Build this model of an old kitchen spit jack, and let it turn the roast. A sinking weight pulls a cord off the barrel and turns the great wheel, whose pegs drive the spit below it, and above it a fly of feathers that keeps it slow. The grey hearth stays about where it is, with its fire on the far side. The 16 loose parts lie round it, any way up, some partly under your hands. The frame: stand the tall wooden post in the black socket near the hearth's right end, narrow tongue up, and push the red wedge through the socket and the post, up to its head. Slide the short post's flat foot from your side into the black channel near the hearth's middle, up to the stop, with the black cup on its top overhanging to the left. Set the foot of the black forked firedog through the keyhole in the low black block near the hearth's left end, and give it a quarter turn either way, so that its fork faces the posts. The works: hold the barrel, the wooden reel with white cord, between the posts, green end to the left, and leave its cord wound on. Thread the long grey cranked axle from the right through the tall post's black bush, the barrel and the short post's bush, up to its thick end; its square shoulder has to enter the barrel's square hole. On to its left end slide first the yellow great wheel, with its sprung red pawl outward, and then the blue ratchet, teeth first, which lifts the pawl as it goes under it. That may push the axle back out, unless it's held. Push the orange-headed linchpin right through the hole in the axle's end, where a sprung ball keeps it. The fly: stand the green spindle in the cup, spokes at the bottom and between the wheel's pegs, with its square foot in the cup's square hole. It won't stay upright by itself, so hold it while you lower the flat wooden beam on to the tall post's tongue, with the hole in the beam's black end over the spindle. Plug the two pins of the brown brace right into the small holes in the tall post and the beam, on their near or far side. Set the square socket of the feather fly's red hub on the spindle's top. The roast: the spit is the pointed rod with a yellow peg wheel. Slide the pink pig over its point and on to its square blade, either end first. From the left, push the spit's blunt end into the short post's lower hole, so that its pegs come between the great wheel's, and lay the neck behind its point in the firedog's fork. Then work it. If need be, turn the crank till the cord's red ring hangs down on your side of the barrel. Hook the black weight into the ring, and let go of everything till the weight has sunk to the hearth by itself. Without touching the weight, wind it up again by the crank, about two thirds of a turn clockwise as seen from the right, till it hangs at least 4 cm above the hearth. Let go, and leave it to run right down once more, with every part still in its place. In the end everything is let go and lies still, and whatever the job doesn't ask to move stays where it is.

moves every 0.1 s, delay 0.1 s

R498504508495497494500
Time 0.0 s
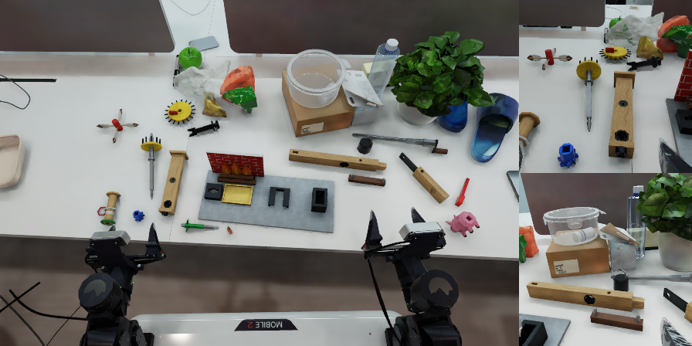C561 R563673320492503600599509508088 L417682318497518598600497503088

R496509515490494488500
R492506519490491485500
R490501520492490485500
R491502521492489485500
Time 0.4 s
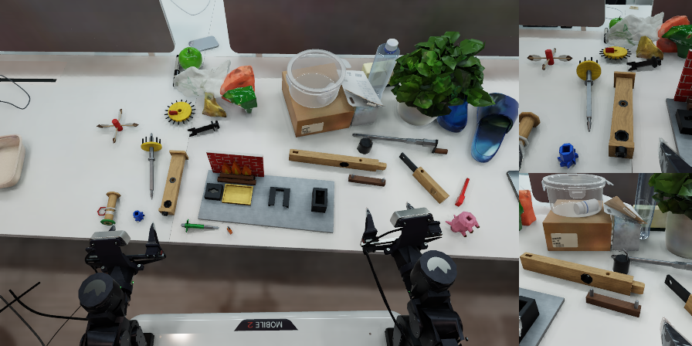C561 R562678325487520597599497514088 L417682318497518598600497503088

R491504521492488485500
R491505521491487486490
R491506521491486487490
R490508521490485487489
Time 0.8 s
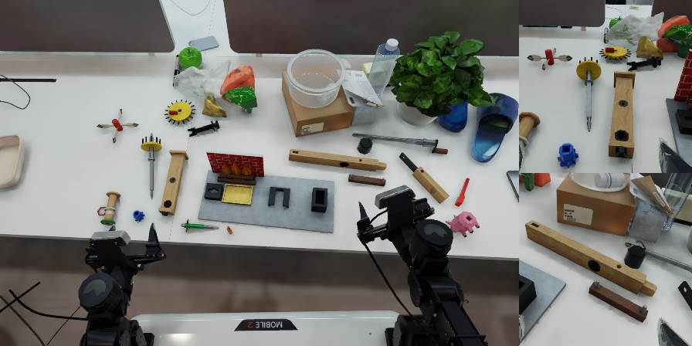C561 R559682333478537590594483530082 L417682318497518598600497503088

R490510521490485488493
R490511521490484489491
R490512521489483490493
R490512521489482491490
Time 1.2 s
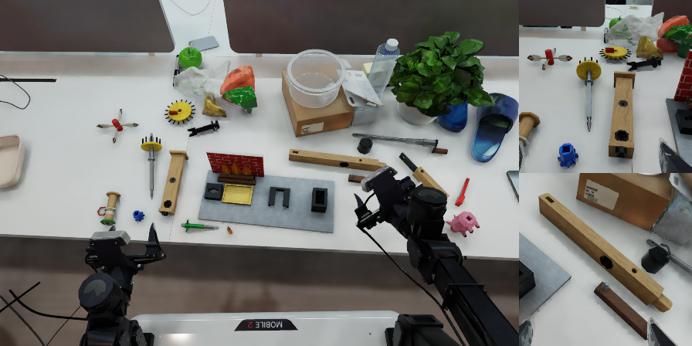C561 R556686342469553579584476549070 L417682318497518598600497503088

R489512521489481492493
R489513521490480494490
R488513521490480495493
R487513521490479497489
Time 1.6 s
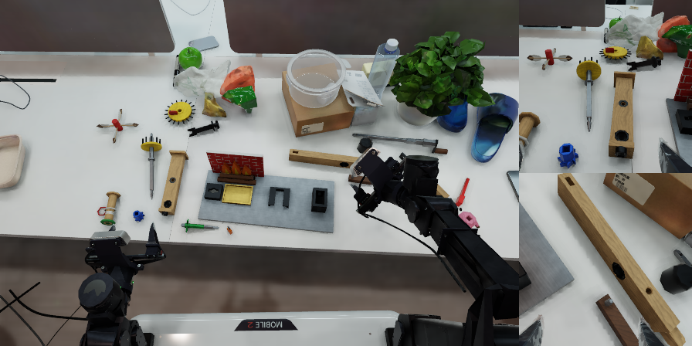C561 R553691352459566563569477569058 L417682318497518598600497503088

R488513521490479498492
R487514521490479500491
R487514521490479502495
R487513519491480504500
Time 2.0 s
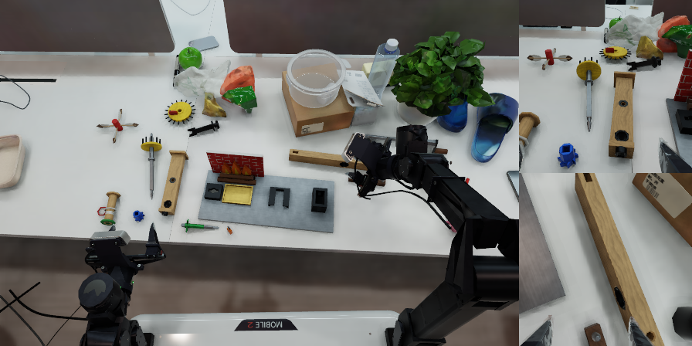C561 R550696362449574543549485586046 L417682318497518598600497503088

R488511515493482505500
R489508512494485505500
R490505509495488506500
R491503506496491506500
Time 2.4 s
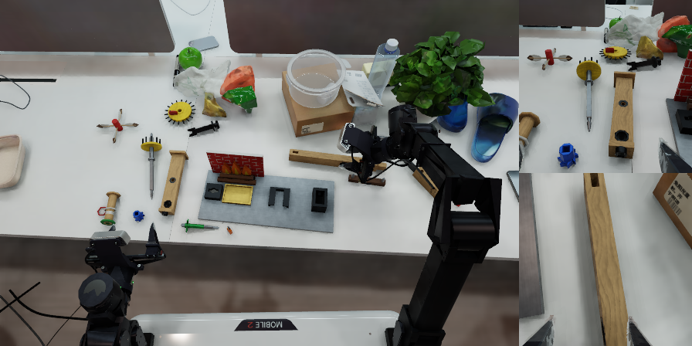C561 R547701371439575526532493595045 L417682318497518598600497503088

R493501503497492505500
R494500503498494505500
R494500502498495505500
R494500502497495505500
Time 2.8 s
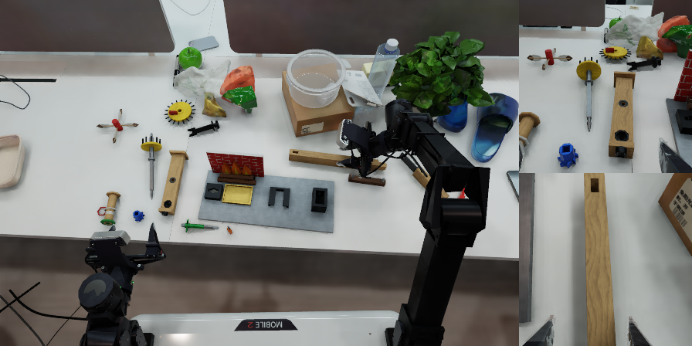C561 R546703374435574519524497597045 L417682318497518598600497503088

R493500502497495504500
R493499502497495504500
R494498500498497504500
R495497497499498504500
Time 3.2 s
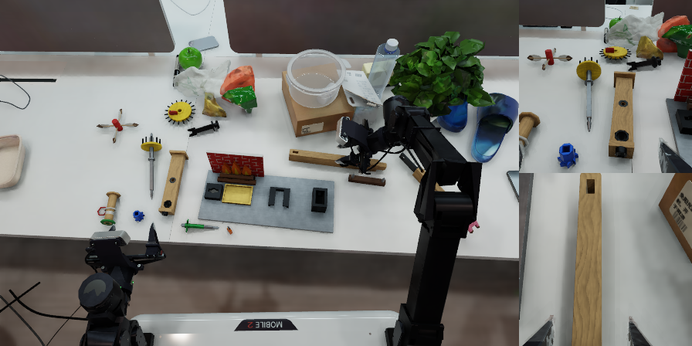C561 R545705376433573514520499598045 L417682318497518598600497503088

R495496496499499503500
R496496496499499503500
R496496496
R496496497
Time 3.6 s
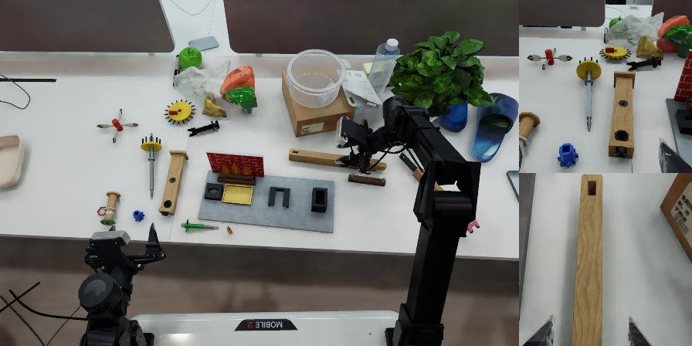C561 R544704376432572514519500598045 L417682318497518598600497503088

R497497497
R498498498
R499499499
hold
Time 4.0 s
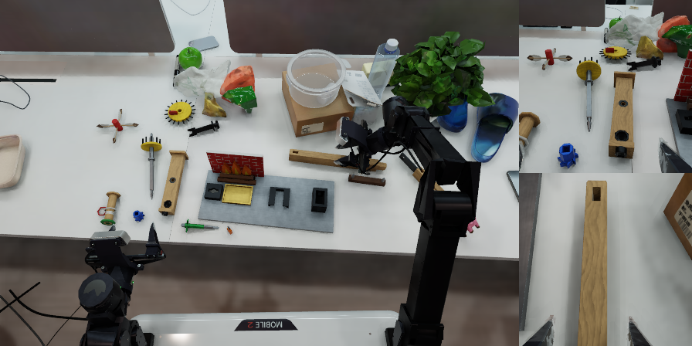C561 R544704375430571513519501598045 L417682318497518598600497503088

hold
R492506501
R485513502500499500500
R483515504
R486515504
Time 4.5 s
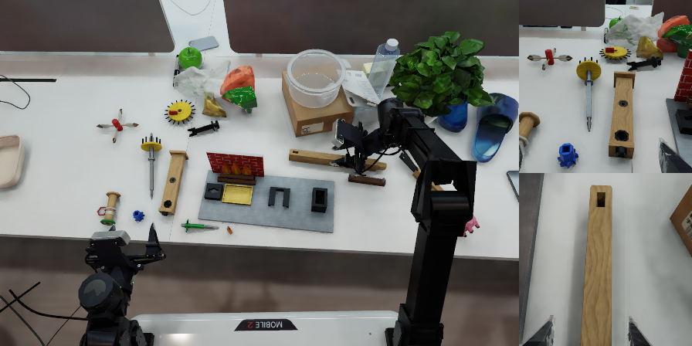C561 R540706375430570512517500599045 L417682318497518598600497503088

R491514503
R495510503
R496509503
R497509503
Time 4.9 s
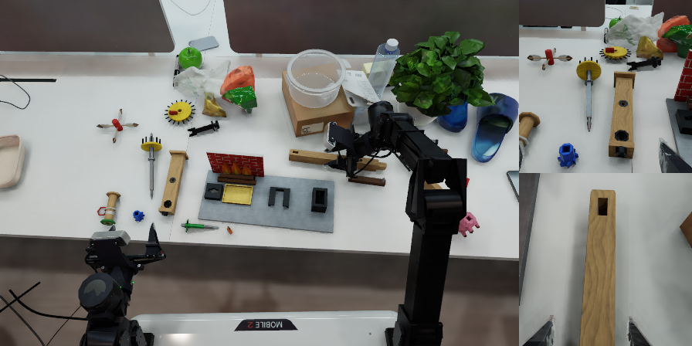C561 R536709376429570512517500599045 L417682318497518598600497503088

R496510503
R495510502
R495510502
R497509502
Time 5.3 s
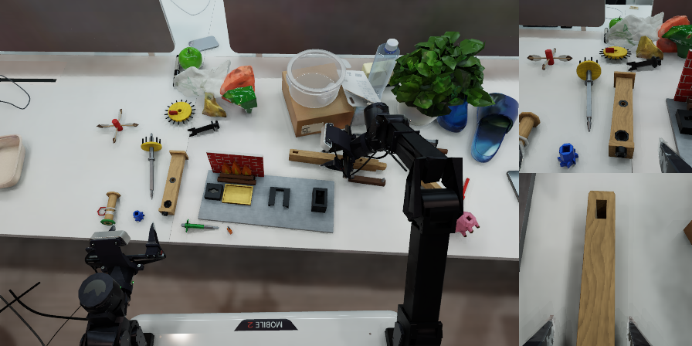C561 R534711376429570512517500599045 L417682318497518598600497503088

R499507502500500498460
R501506502500500498460
R502505502500500498470
R502505501500501499481
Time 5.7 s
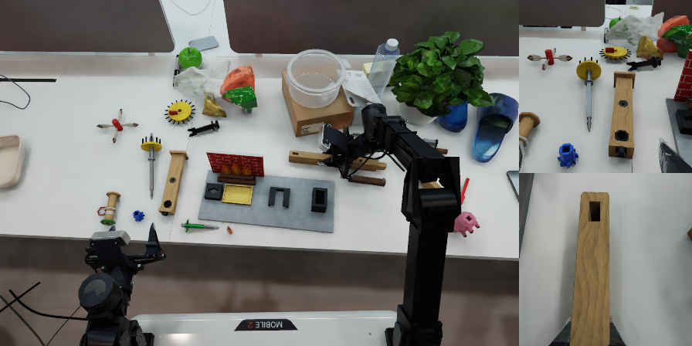C561 R533712376429570512517500599020 L417682318497518598600497503088

R502505501500501499481
R502505502500501498481
R502505501
R502505501
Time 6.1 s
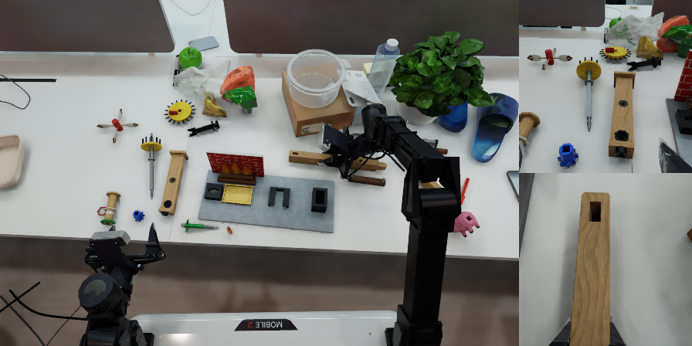C561 R533712376429569512516500599020 L417682318497518598600497503088

R502505501
R502504501
R502504501
R502504501
R502504501
R502504501
R502492501
R502481500
R502471500
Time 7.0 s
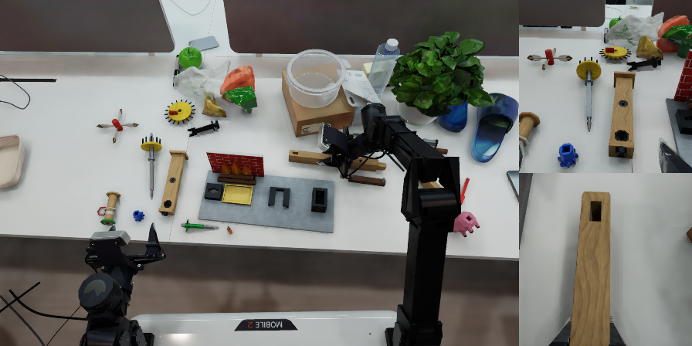C561 R533712377430571512517500599020 L417682318497518598600497503088

R501463499
R498467499501499504490
R496477499501499505490
R496486498501499505490
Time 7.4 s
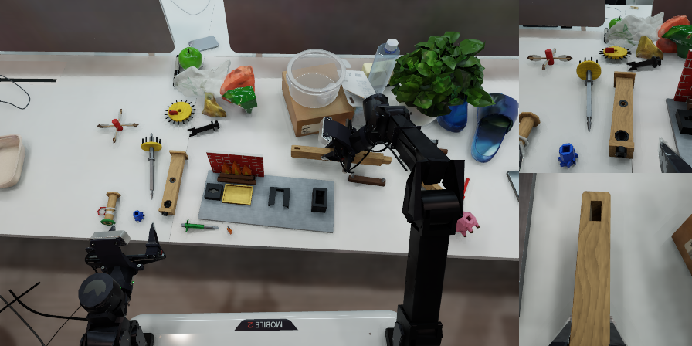C561 R535706377433574512518500598020 L417682318497518598600497503088

R496486499501499505490
R496486499501499505490
R496486500501499505490
R496487500501499505490
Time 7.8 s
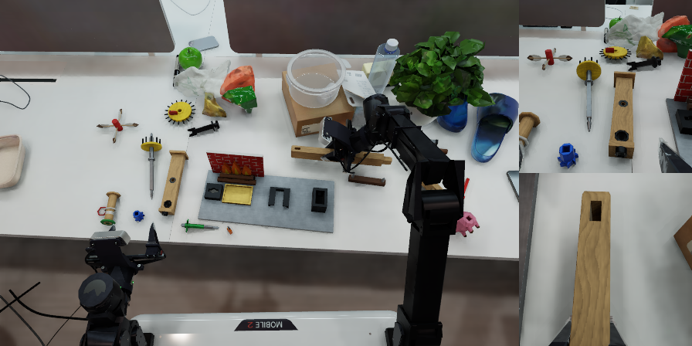C561 R535705377433573511518501598020 L417682318497518598600497503088

R497491500501499504490
R498495500
R499498500
hold
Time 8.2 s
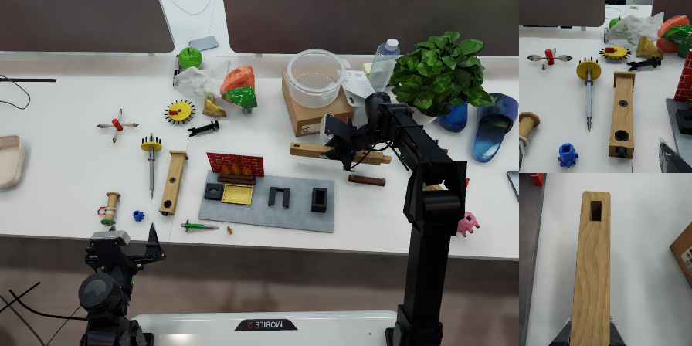C561 R534703377430571511517501598020 L417682318497518598600497503088

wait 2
R500493496505496495490
R499486491509491490490
R499484488512489486490
R499486487512488484490
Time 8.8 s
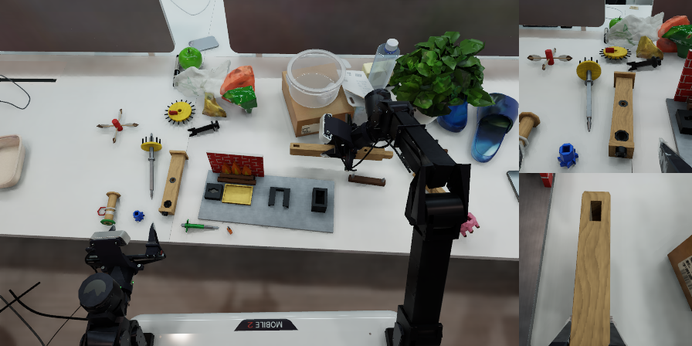C561 R533698375433573513511493599020 L417682318497518598600497503088

R501491488511488484490
R502492489511488484490
R502492489511488484490
R502492489512488484490
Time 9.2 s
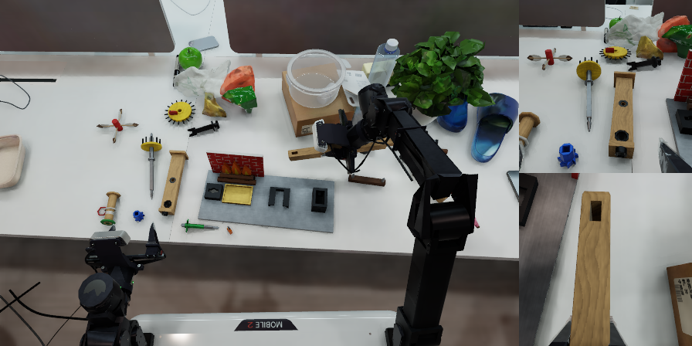C561 R532692371444582515493477597020 L417682318497518598600497503088

R502493489512488484490
R502493490512488484490
R502493492512488484490
R502493492512488484490
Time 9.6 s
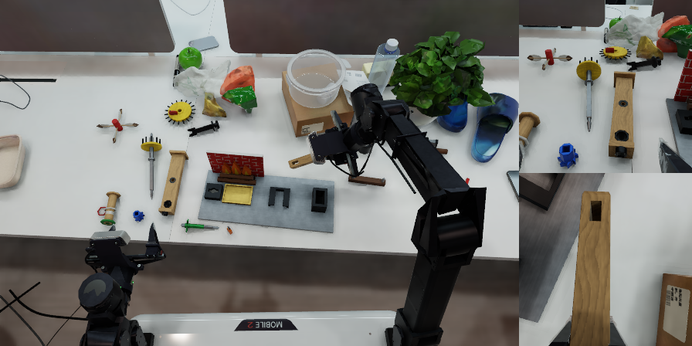C561 R531687366455587519473466590020 L417682318497518598600497503088

R503494492512488483490
R503494492512488483490
R503494493513489483490
R503494494513489483490
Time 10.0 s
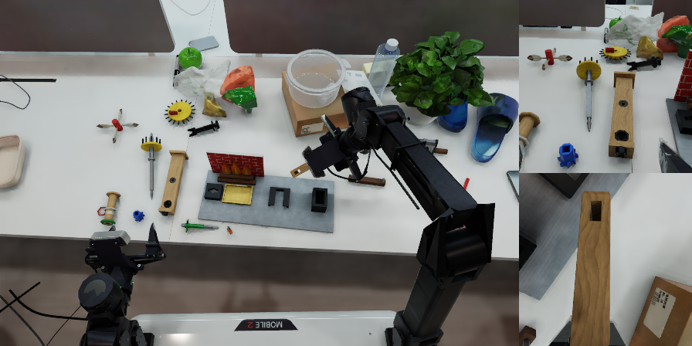C561 R531684361466591525452461579020 L417682318497518598600497503088

R504494495513489483490
R504495495513489483490
R504495494512489483490
R503494494512489482490
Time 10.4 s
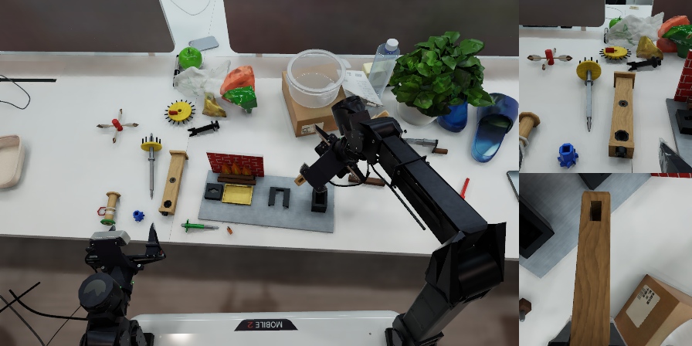C561 R530681356477591534434460564020 L417682318497518598600497503088

R503494494513489482490
R504494495513490482490
R504494495513490482490
R504495495513490482490
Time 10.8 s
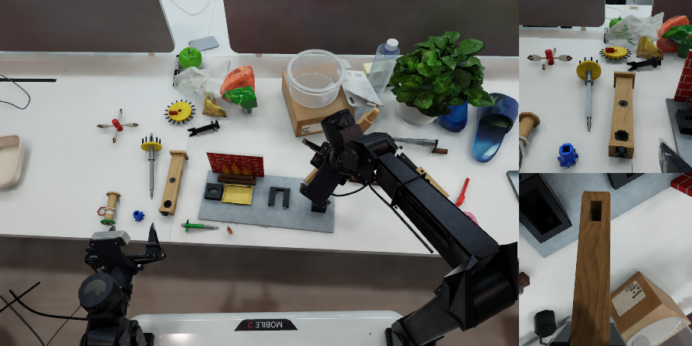C561 R530678352487589543418466546020 L417682318497518598600497503088

R503495495514491481490
R504495496514491481490
R504495496514492481490
R504496496514492481490
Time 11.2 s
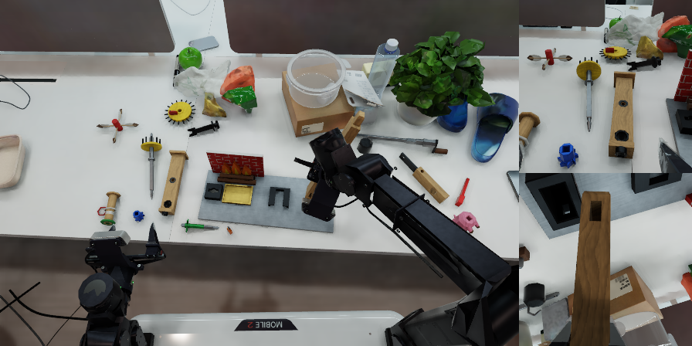C561 R529677347496584554407477528020 L417682318497518598600497503088

R503497495514493481490
R504498496513494482490
R505497500510497486490
R506499504508500491490
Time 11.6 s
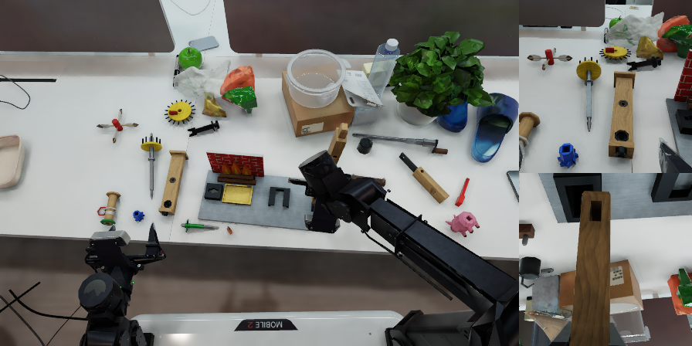C561 R528677343503577563401492514020 L417682318497518598600497503088

R506502505507502494490
R505504504506502494490
R505504504505502494490
R505504505505502495490
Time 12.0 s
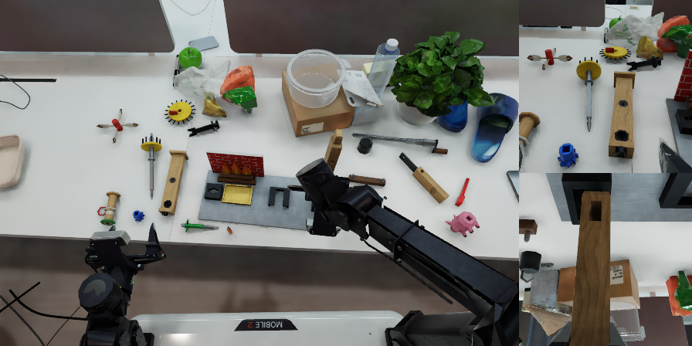C561 R528679342505575566401496511020 L417682318497518598600497503088

R505502505505502495490
R505499505505502496490
R505497506504503496490
R506497505504503497490
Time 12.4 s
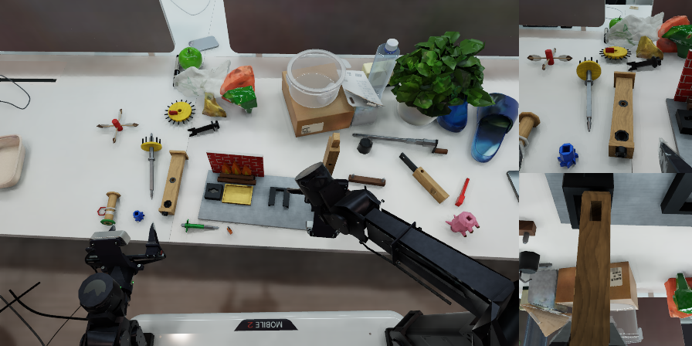C561 R528681342505574567401498510020 L417682318497518598600497503088

R506497505504503497490
R506497505504503497490
R505498504503503497490
R503500502501502498490
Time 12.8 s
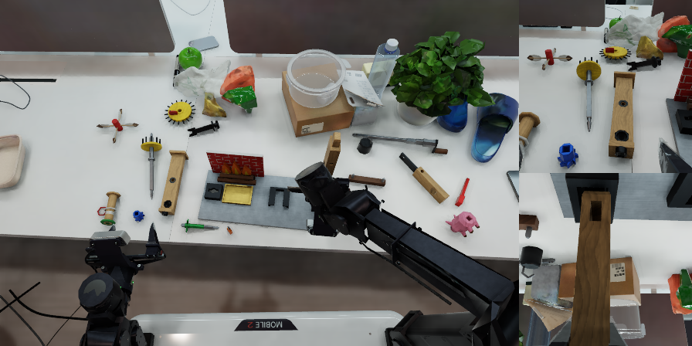C561 R529680343507572569401499512020 L417682318497518598600497503088

hold
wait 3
R500500501
R500500501
R500500502
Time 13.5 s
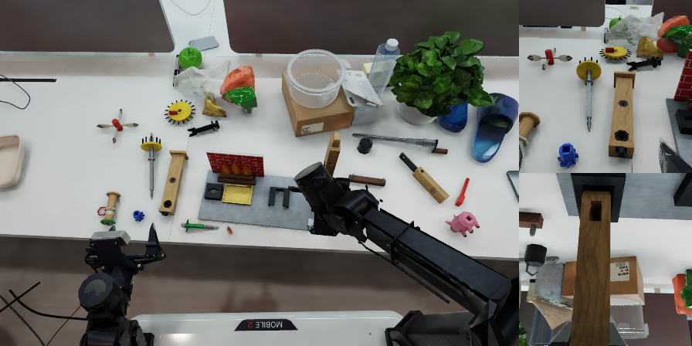C561 R530681343509572569401500513020 L417682318497518598600497503088

R500501502
R500504502
R500506501
R500507501
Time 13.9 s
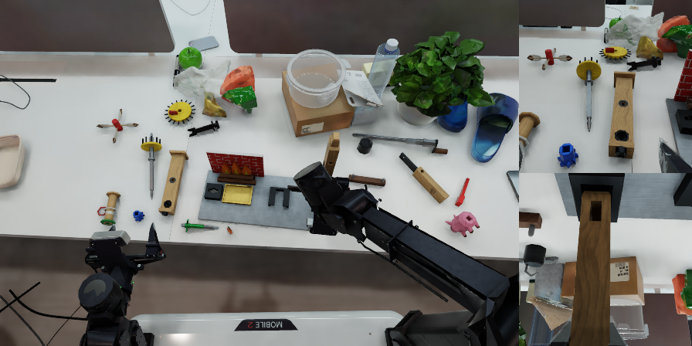C561 R529681344509572569401500513020 L417682318497518598600497503088

R501508500
R501508500
R500507500
R500508500
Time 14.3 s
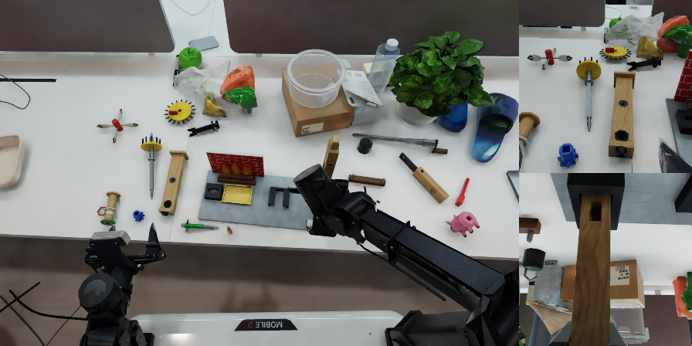C561 R529683344509571569401500513020 L417682318497518598600497503088

R500509500
R500508500
R500508500
R500509500
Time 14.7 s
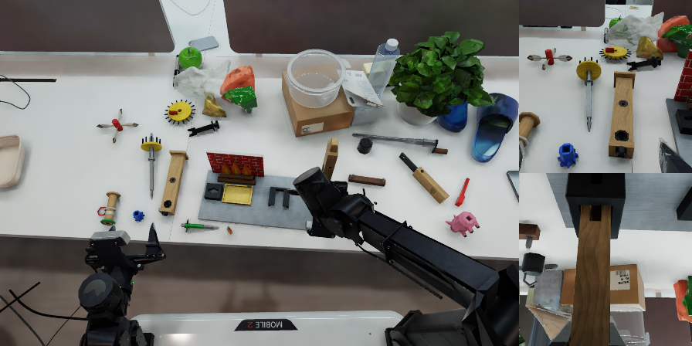C561 R529686344509571569401500513020 L417682318497518598600497503088

R500508500
R500508500
R500509500
R500509500
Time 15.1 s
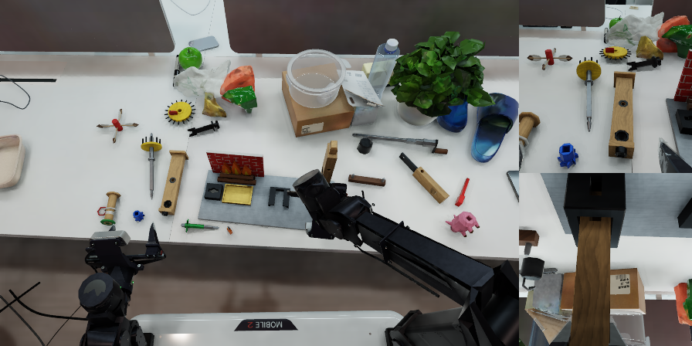C561 R529688344510571569401500513020 L417682318497518598600497503088

R500508500
R500508500
R500508500
R500506500
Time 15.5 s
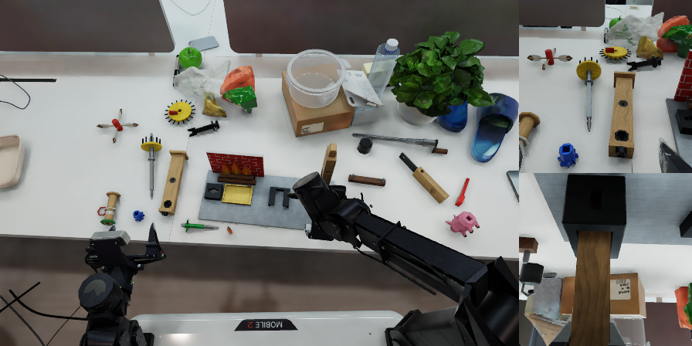C561 R529691344510571570401500513020 L417682318497518598600497503088

R500504500
R500500500
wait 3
R500501500500500500515
R500501500500500500515
R500501500500500500512
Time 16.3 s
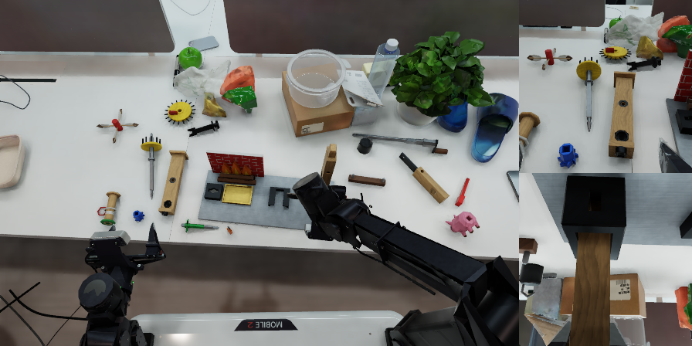C561 R529691344510571570401500513027 L417682318497518598600497503088

hold
hold
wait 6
R499491490
R497482480
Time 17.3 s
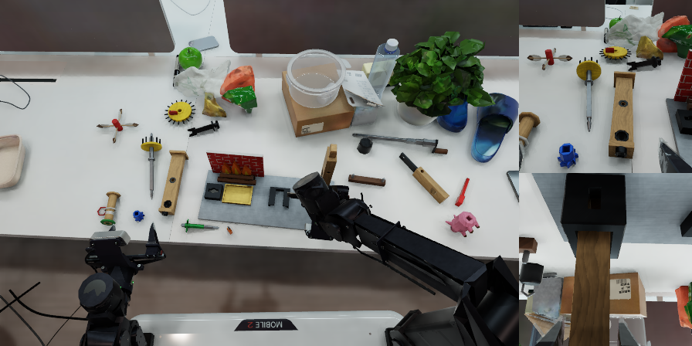C561 R529691344510571570401500513033 L417682318497518598600497503088

R497475475
R498474476
R509483478498508504500
R519492481497515508500
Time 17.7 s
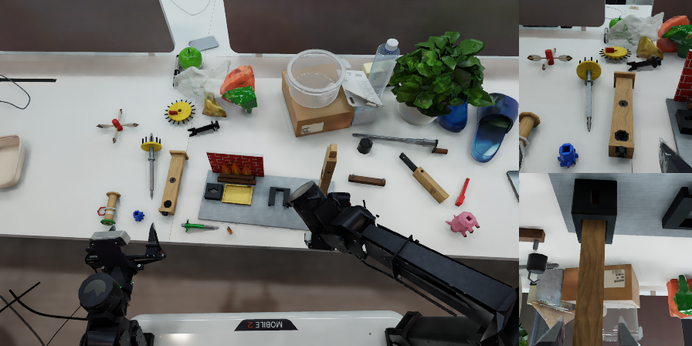C561 R528682335509571570401500513033 L417682318497518598600497503088

R525498485496520511500
R526499488497521512500
R524500490497521512500
R522501491497520512500
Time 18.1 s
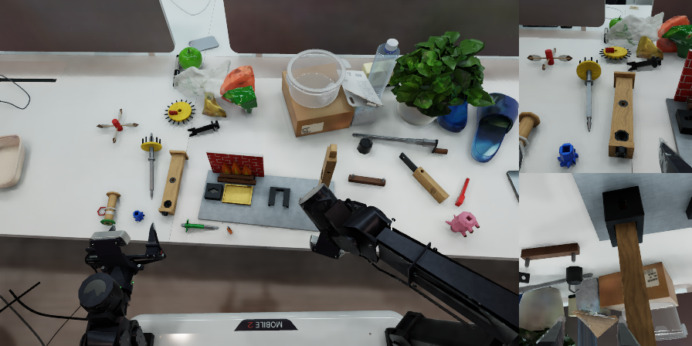C561 R537681330516575564407490535033 L417682318497518598600497503088

R522502492497520512500
R522501493497520512500
R521502494497521512500
R520502495498521511500
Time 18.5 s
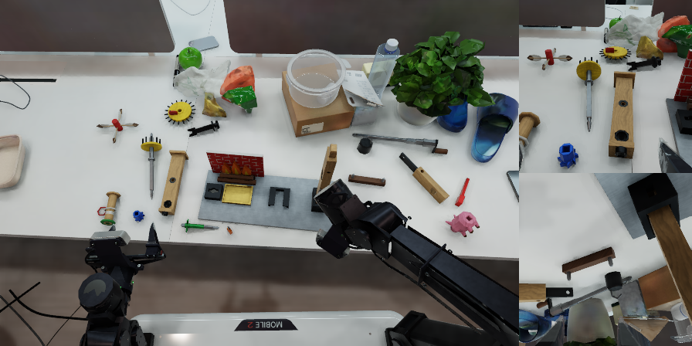C561 R545682328521580556421480558033 L417682318497518598600497503088

R520502495499521511500
R520502496499520511500
R520502496498520511500
R520502497498521511500
